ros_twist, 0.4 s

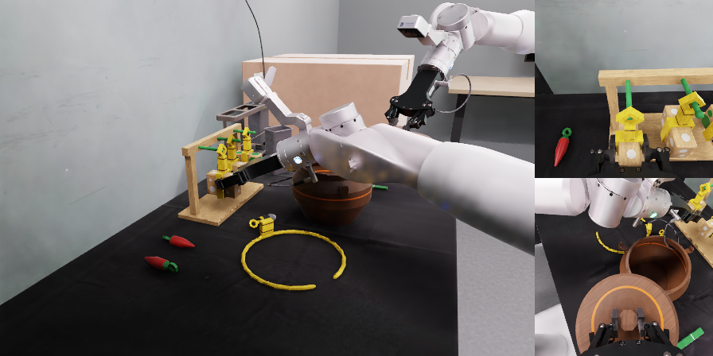R 369 -79 177, 28 65 -70, 92 -39 0, 24. L 656 108 90, 90 3 -44, 4 -100 0, 34. Camera 275 695 364, 42 -83 -37, -90 -44 -2

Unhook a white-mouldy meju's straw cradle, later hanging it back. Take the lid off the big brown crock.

right_twist: {linear: {x: -0.092, y: -0.041, z: -0.079}, angular: {x: -0.01, y: 0.01, z: 0.09}}
right_gripper: {position: 0.021}
left_twist: {linear: {x: -0.020, y: 0.001, z: 0.001}, angular: {x: 0.00, y: 0.00, z: 0.00}}
left_gripper: {position: 0.030}
